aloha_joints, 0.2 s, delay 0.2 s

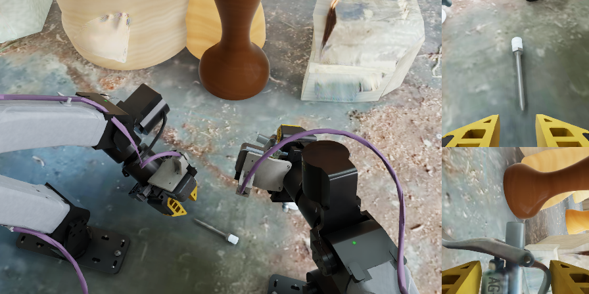R joints 33 28 14 -12 1 -67, 215 -94 136, 76 47 -44, 54 -10 83, 48. L joints -23 74 26 -36 50 81, 110 46 48, -24 -73 -65, -95 30 0, 24. Camera -127 -81 708, 48 12 -87, 25 -97 0
[-0.406, 1.285, 0.447, -0.620, 0.866, 1.419, 0.25, 0.580, 0.496, 0.250, -0.210, 0.016, -1.175, 0.51]

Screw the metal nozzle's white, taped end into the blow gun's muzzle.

[-0.406, 1.285, 0.447, -0.620, 0.867, 1.418, 0.25, 0.597, 0.460, 0.263, -0.128, 0.038, -1.153, 0.32]
